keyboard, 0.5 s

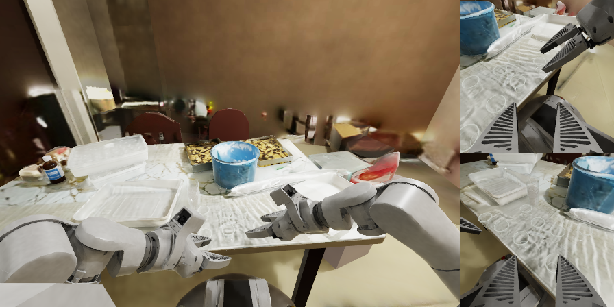R 87 495 437, -52 71 48, 68 0 73, 76. L -41 494 348, 50 71 49, 70 0 -71, 76. Base. Camera 586, 0 46 89, 100 0 0

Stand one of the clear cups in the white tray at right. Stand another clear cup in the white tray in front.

R> x1 L> x1 B 25 -2 0.0
